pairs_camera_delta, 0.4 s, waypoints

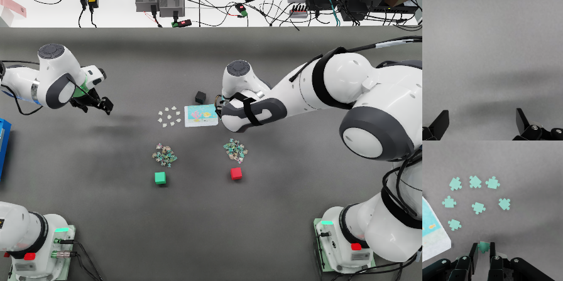R 81 -71 1104, 0 41 91, 93 34 -16, 20. L -455 -113 1066, -2 40 92, 99 11 -3, 89. Camera 1024, 2 -40 -92

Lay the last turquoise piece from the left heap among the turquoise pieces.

R: position x=+21 y=-13 z=+19 rotation rx=+0.9 ry=-1.3 rz=-0.6 grip=-3 | L: position x=+0 y=+0 z=+0 rotation rx=-0.1 ry=+0.0 rz=-0.1 grip=-1
